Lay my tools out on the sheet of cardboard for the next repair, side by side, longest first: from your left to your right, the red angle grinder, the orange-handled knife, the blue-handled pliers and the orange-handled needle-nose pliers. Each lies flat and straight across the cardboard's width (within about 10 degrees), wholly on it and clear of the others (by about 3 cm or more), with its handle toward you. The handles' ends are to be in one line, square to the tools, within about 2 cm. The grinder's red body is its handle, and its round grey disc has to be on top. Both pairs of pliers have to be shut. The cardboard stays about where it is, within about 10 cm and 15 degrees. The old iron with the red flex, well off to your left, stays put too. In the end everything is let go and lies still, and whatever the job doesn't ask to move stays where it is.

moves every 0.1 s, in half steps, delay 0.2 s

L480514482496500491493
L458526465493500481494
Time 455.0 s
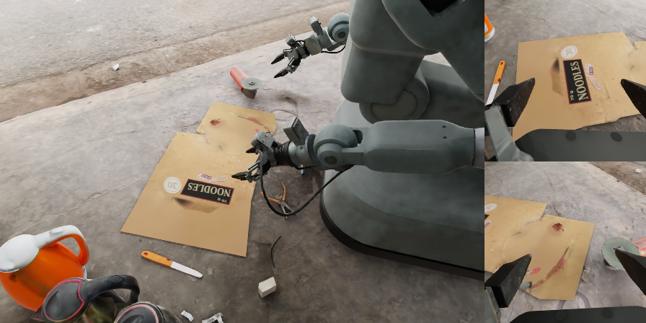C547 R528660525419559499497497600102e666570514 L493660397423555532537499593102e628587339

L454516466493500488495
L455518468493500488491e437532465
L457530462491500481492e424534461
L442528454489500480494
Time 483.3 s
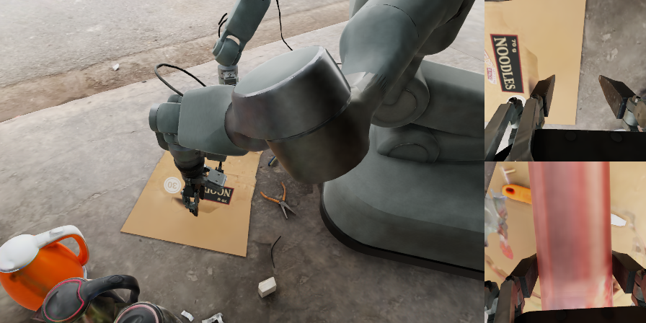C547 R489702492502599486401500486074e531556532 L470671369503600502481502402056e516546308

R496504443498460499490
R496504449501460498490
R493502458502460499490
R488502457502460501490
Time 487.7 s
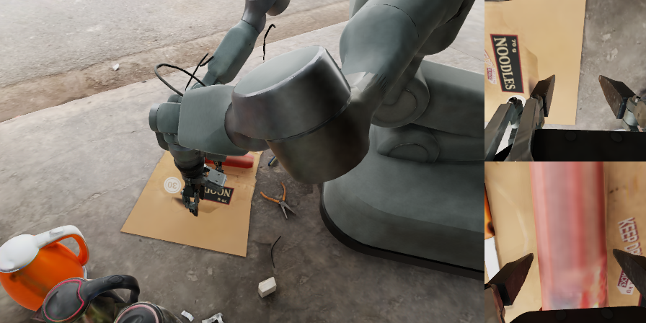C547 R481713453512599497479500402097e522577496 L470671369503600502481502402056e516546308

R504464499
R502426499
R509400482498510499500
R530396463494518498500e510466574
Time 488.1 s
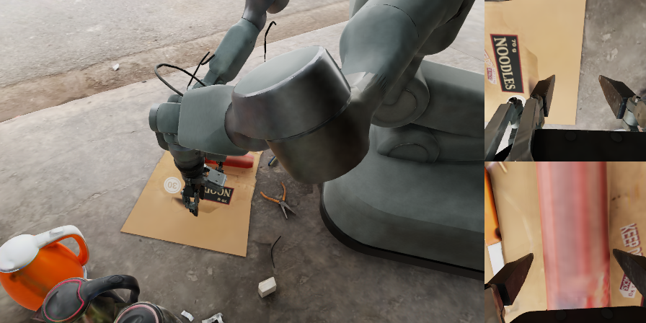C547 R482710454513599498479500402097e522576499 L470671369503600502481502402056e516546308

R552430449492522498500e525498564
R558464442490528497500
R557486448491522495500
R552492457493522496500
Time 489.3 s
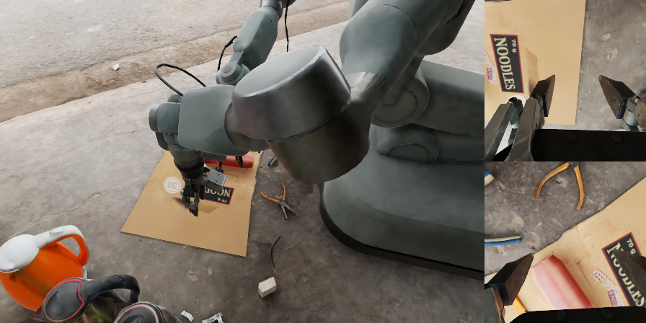C547 R509693431514597480434495425097e533581517 L470671369503600502481502402056e516546308

R548516462494522492500e538544498
R545522459494526492500e543548496
R552524459494524492500
R540522468496520493500
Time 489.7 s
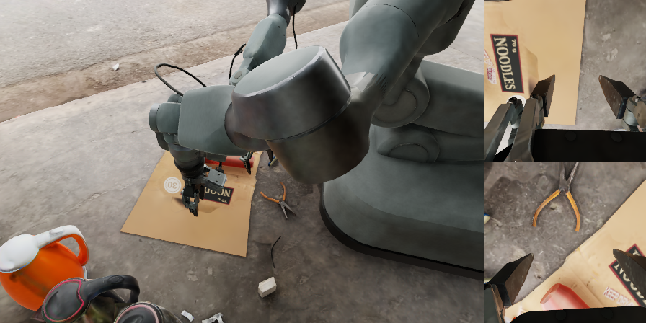C547 R518696423515595474421496438097e539587517 L470671369503600502481502402056e516546308

R529520477497516495500
R521520483497512495500
R517516486497508495500
R510514488499508498500
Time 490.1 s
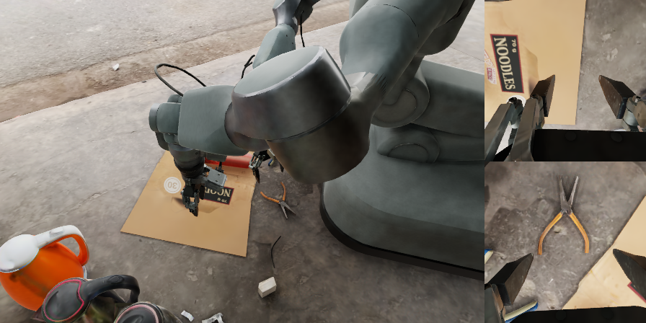C547 R526700417515594470414498449097e545594516 L470671369503600502481502402056e516546308

R509512490499508498500e520518495
R510510493499506498500e520518495
R508508494
R506508495501506498500
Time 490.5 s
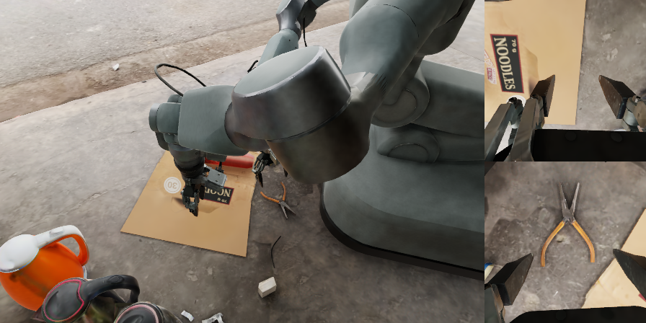C547 R529703414516593468412499453097e548597515 L470671369503600502481502402056e516546308

R504508495501506498500
R504506495
hold
hold
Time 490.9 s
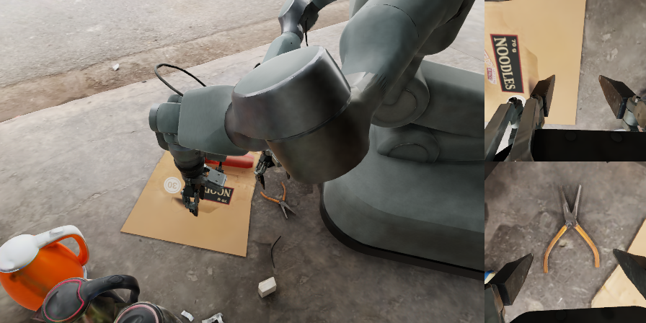C547 R531704413516593467410500456097e550599514 L470671369503600502481502402056e516546308

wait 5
R502524501500504500500
R502548501
R505558504
R503556505
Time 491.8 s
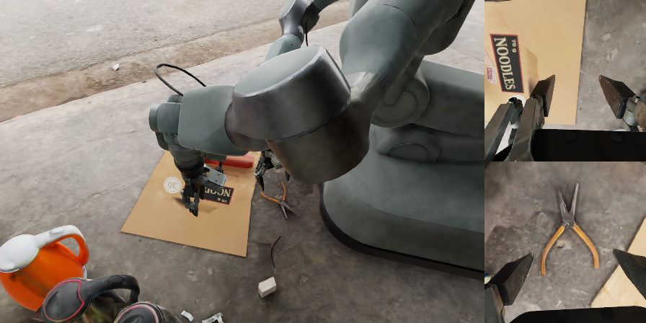C547 R530707413515593466409500458097e550600513 L470671369503600502481502402056e516546308

R503540505
R503524505
R499510502500500500485
R502504501500500500485e508506500
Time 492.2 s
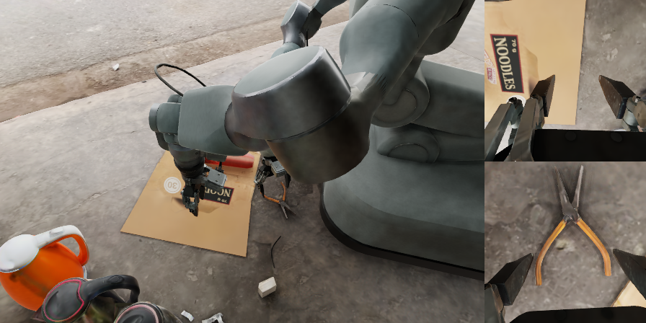C547 R531716413516593467409500458097e552603509 L470671369503600502481502402056e516546308

R502500501500500500488
hold
hold
hold
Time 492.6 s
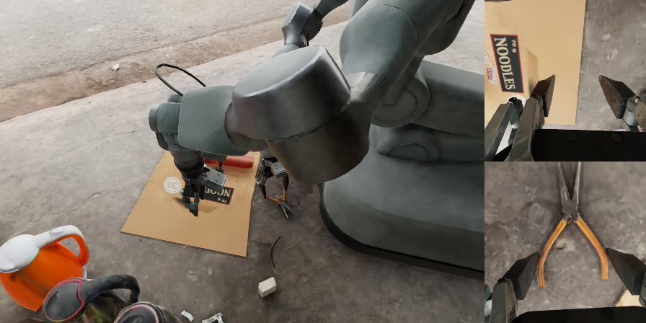C547 R531717413515593467409500458082e553604508 L470671369503600502481502402056e516546308

hold
R500498500500498500488
R500496500499498502488
R500496500499500502477
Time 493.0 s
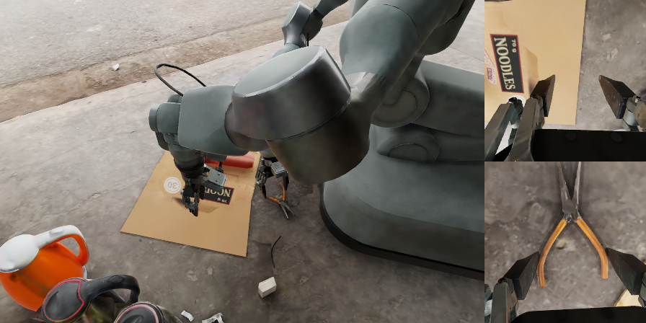C547 R531717413516593467409500458081e553604509 L470671369503600502481502402056e516546308

R500496500500500500483
R500498500500500500460
R500498500500500500460
R498500499500500500460
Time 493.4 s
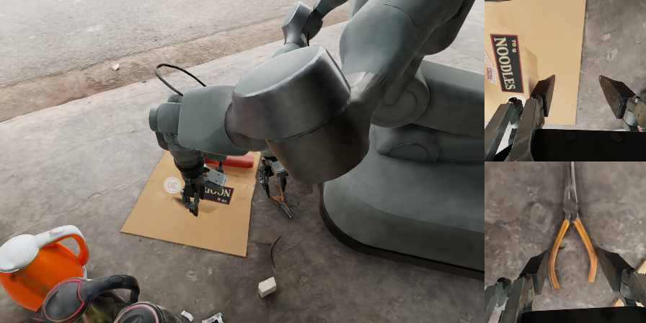C547 R531716413515593467409500458054e553604509 L470671369503600502481502402056e516546308

R498500499500500500460
R498500499500500500460
R498486499
R500472500
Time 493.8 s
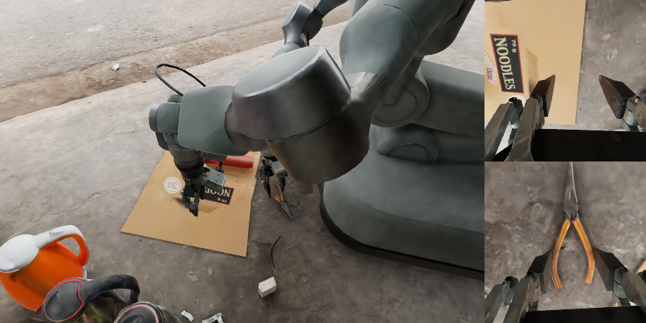C547 R531716413515593467409500458050e553603510 L470671369503600502481502402056e516546308

R501450498
R499436496
R496456493
R497482495e507502504
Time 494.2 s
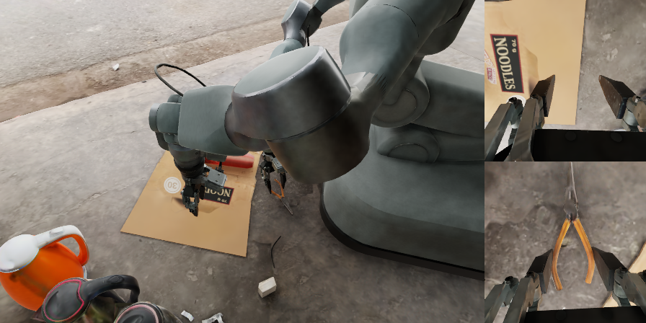C547 R531710414516593467409500458050e553602512 L470671369503600502481502402056e516546308

Re510506501
hold
R503500497
hold
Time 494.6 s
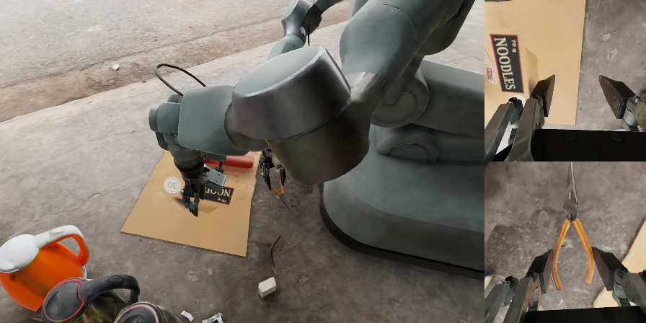C547 R530706414515593467409500458050e553601514 L470671369503600502481502402056e516546308

R500482523500514500490
R495466546500528500490
R492460562500534500490
R492458556498534499490
R496470536498524499490
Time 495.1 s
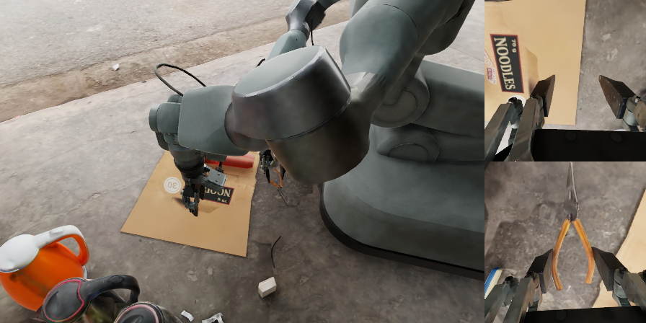C547 R530703420511593466405500470050e558600520 L470671369503600502481502402056e516546308

R495474540498526501490e558498536
R494472550498532501490e574498540
R497482545500524500490
R495480540500524500490
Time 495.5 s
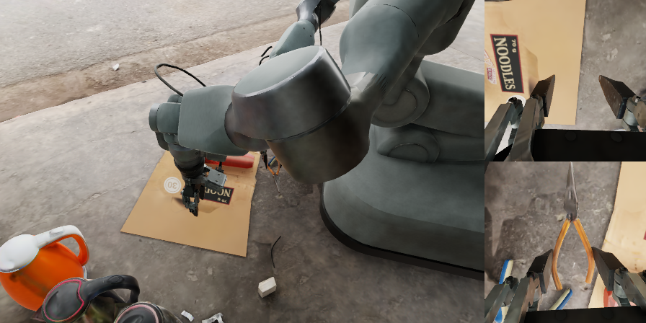C547 R528697430503593463400500491050e569598530 L470671369503600502481502402056e516546308

R493478552500534500490
R495488546500524500490
R497488541498524499490
R491486554498534499490
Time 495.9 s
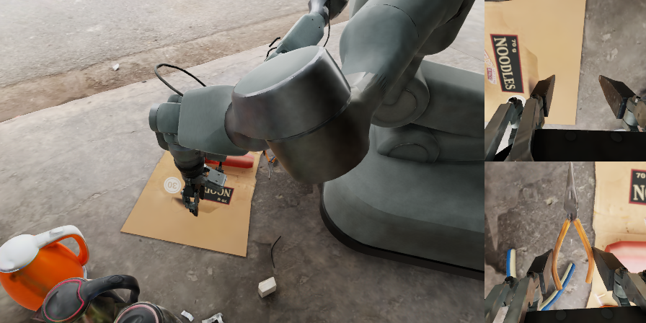C547 R527693440496593464401500511050e581597536 L470671369503600502481502402056e516546308

R492494577502540501490e674556438
R492494572502540499490e698586376
R502496573499550496490e684570368
R501504598499554496490e642534391
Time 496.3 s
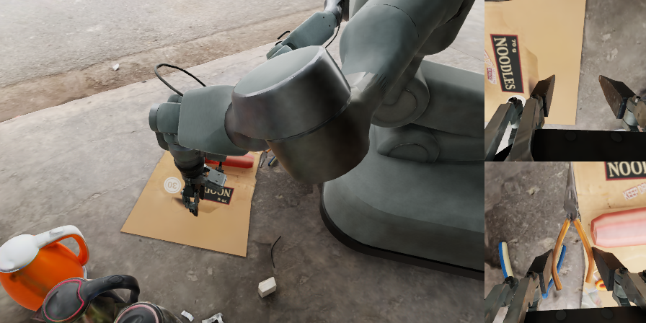C547 R524691449487593465404498529050e598600534 L470671369503600502481502402056e516546308

R498502585499548498490
R491498574500544500490
R493500573500542500490e556516402
R494500571498542499490
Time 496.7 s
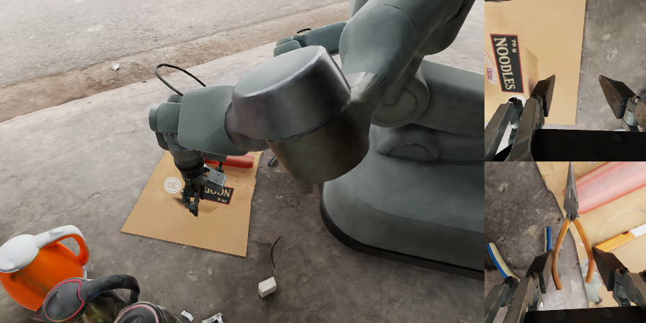C547 R523691465478593471419499559050e624609512 L470671369503600502481502402056e516546308

R493500575498542499490
R492500577500542500490e512514399
R493502575500542500490e501516396
R494504571498542499490
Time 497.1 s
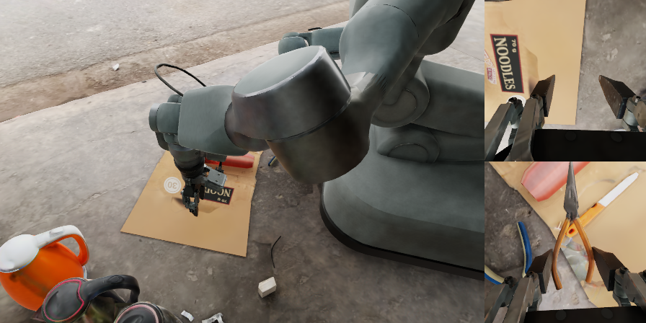C547 R521691479470593478440499580050e631612493 L470671369503600502481502402056e516546308

R493508575500542500490
R497508545501524498490
R498502514500508500490
R499500502
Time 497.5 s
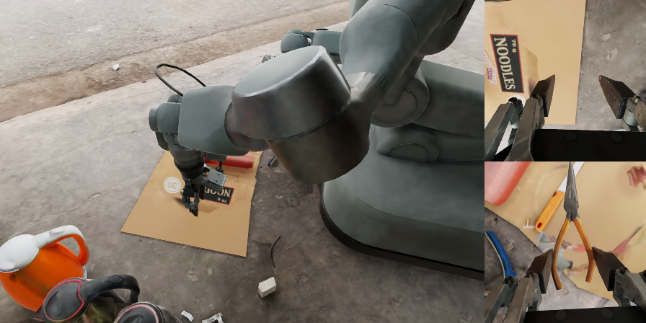C547 R519692493465593487463499593051e630614476 L470671369503600502481502402056e516546308

hold
hold
hold
hold
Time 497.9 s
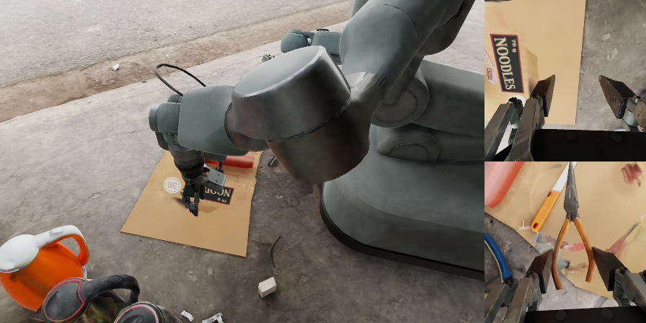C547 R519692494465593487465499594051e629615474 L470671369503600502481502402056e516546308

R498500499e499502504
R487496496499498502490e497502510
R473488494500496506490e495502517
R455482489499494512490e495504526
R446476484497494516490e494502534
R439472482499492518490e493502540
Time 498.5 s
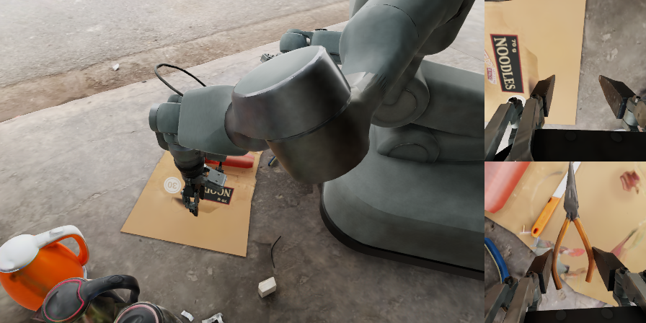C547 R515690493462592486464499593051e628615476 L470671369503600502481502402056e516546308

R432468476499490518490e489502547
R429464471498490520490e487502552
R428460467496492522490e487498559
R433460464494492521490e486496563
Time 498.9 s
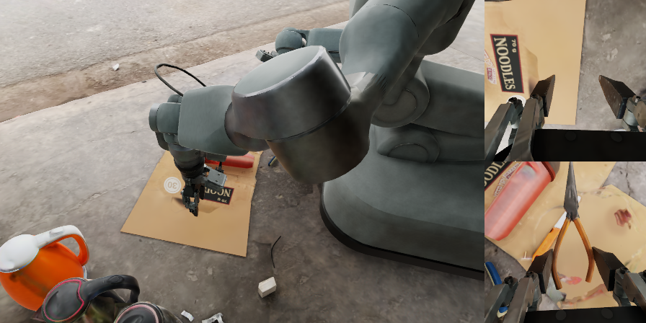C547 R502684489451585483459495591051e627615484 L470671369503600502481502402056e516546308

R435458465494492521490e483494566
R442460464493494519490e482490570
R452464465491496516490e481486572
R459470469490500512490e481482574
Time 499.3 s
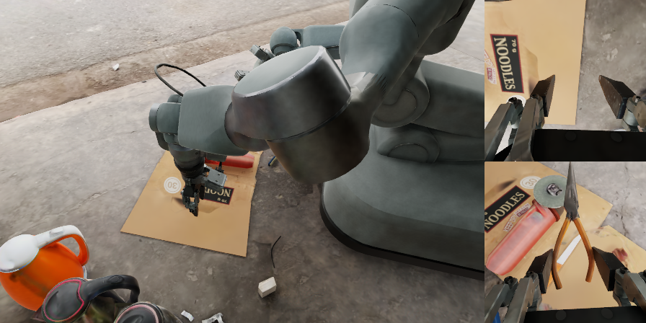C547 R489675482439576476456494590051e624614497 L470671369503600502481502402056e516546308

R469478477489502509490e478480575
R477486485490504505490e478474575
R488498497491506502490e479470573
R494506505492510498490e479468571
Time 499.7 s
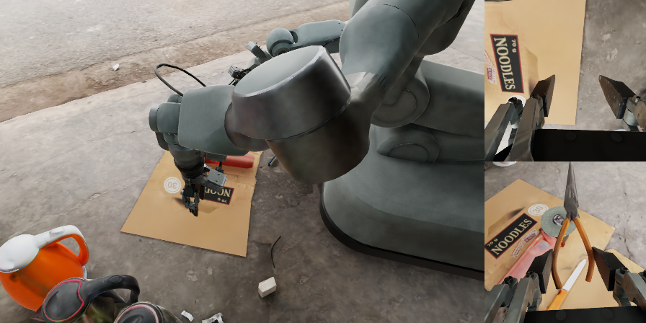C547 R481669476433568471458498591051e621610512 L470671369503600502481502402056e516546308

R505520518492514491490e479464571
R513528529495514488490e481460567
R521536543498516487490e482458563
R531542553499520483490e485456560
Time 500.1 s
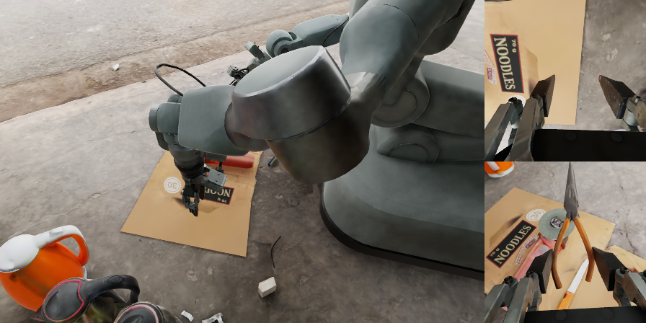C547 R480670478432568472467506594051e617603526 L470671369503600502481502402056e516546308

R542550564502522480490e485454558
R546550572504522478490e487452552
R552550578504524478490e488454549
R558548581507524477490e490454543
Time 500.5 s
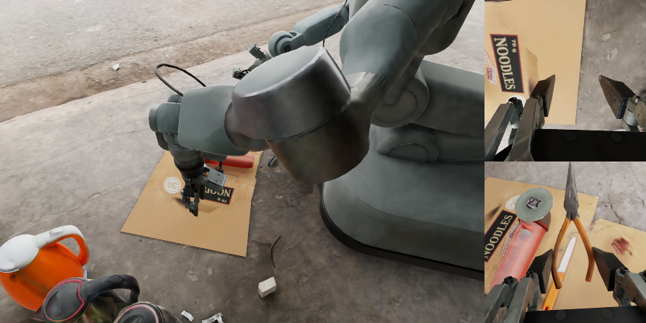C547 R487679489438576481483511598051e614594538 L470671369503600502481502402056e516546308

R565548583509522478490e491456539
R564540581509520478490e494458534
R565536577509520478490e494462527
R559528571509518482490e495466524
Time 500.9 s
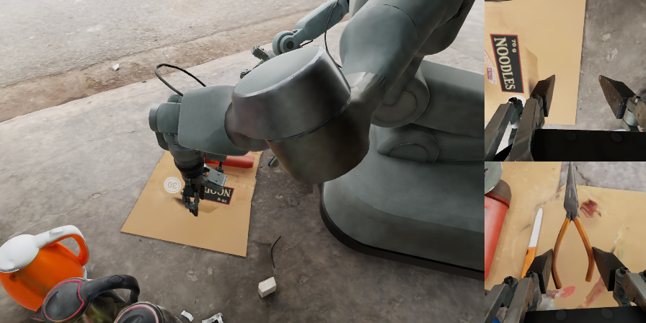C547 R499689505449586494503509600051e612585546 L470671369503600502481502402056e516546308

R553522561508514486490e496470520
R546516551506512487490e497476516
R533510539505510489490e497484510
R518506524504506495490e498492506
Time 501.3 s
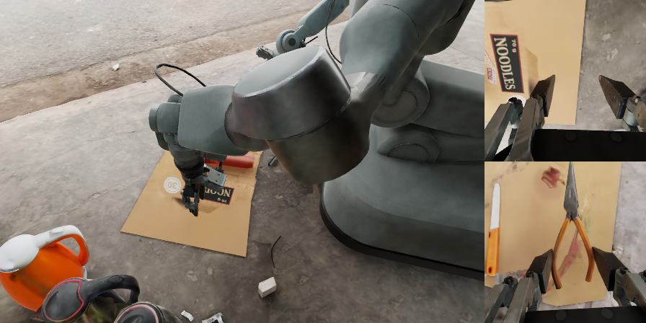C547 R511694518460592504516503599051e612579551 L470671369503600502481502402056e516546308

R505502510e499496504
R502502507
R501500504
R498500506
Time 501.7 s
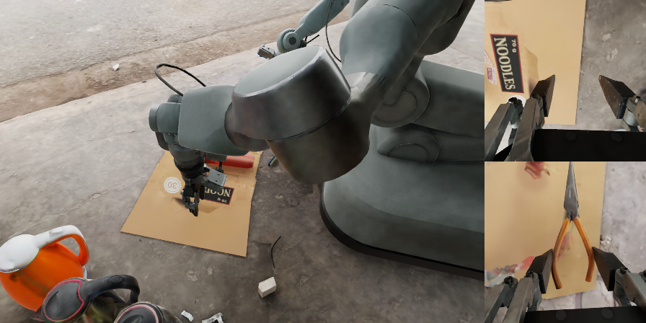C547 R514695521464593507519500598051e611578552 L470671369503600502481502402056e516546308

R499500504
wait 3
R499530502
R500554500
R504562499501498498490
R503534503
R501526504
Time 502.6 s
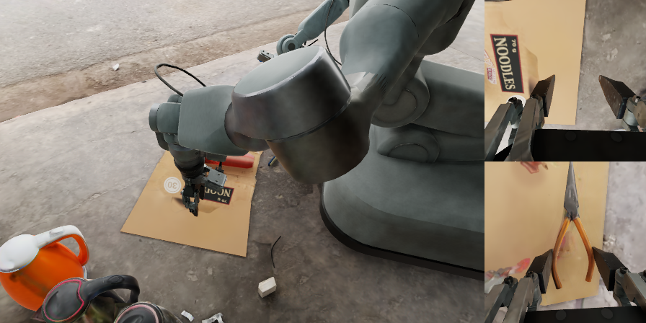C547 R514702521463593507519500598051e610581550 L470671369503600502481502402056e516546308

R498528501
R501532498e485512496
R502526501e484506497
R500520500
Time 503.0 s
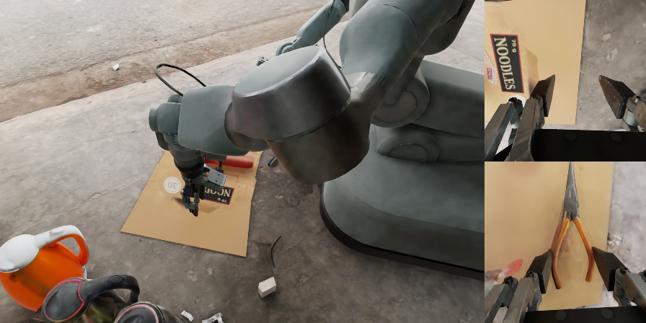C547 R514708522464593507518500598051e609584548 L470671369503600502481502402056e516546308

R501518498
R501516498
R500514500
R500514500
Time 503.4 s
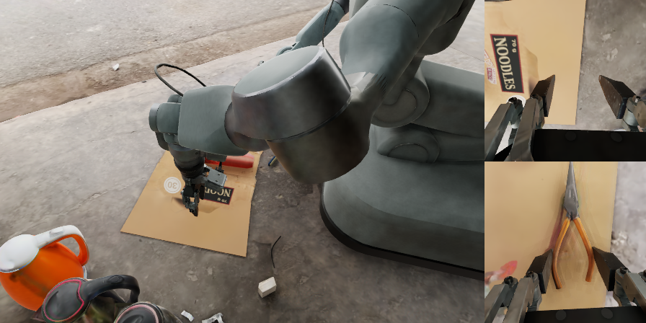C547 R514712522464593507518500598051e607585547 L470671369503600502481502402056e516546308

R498512499
R501508498
hold
hold
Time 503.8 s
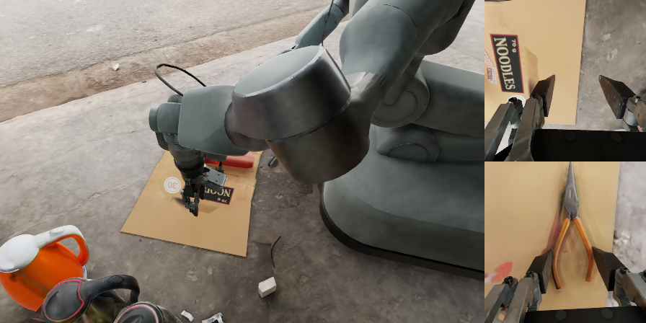C547 R514714522464593507518500598051e606586547 L470671369503600502481502402056e516546308

hold
R499500498500500500536
R499500498500500500536
R500500500500500500532
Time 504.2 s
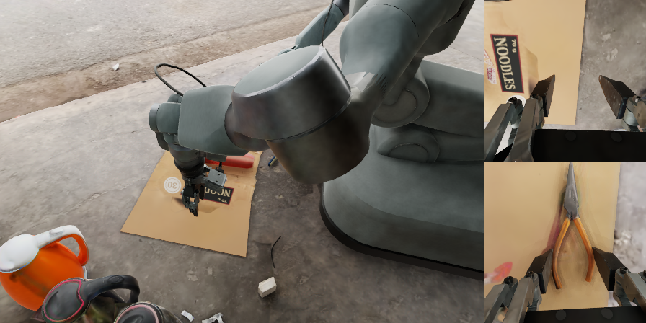C547 R514715522464593507518500598052e606587546 L470671369503600502481502402056e516546308

R500500500500500500513
hold
hold
hold
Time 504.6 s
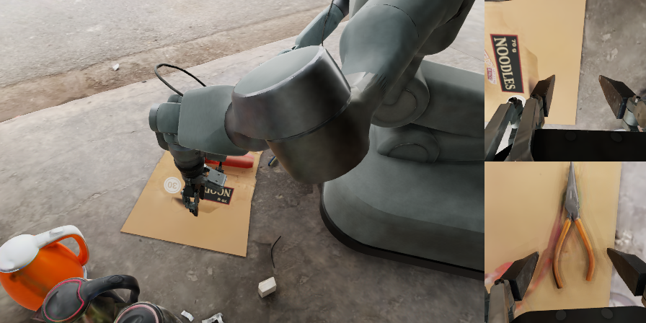C547 R514715522464593507518500598085e606586547 L470671369503600502481502402056e516546308

hold
R509474484503490497500
R520448468506480493500
R524448447509470490500
R528464433510464488500
R519482449504478493500
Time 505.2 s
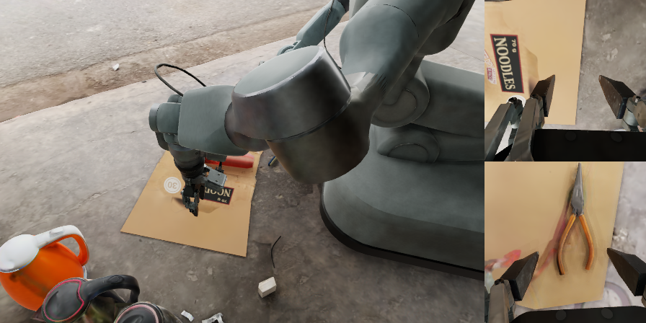C547 R517709519467594508509495599085e607584549 L470671369503600502481502402056e516546308

R521488456504478493500e475486514
R531490451507468490500e465484515
R536490433506460487506
R537492431506462485506
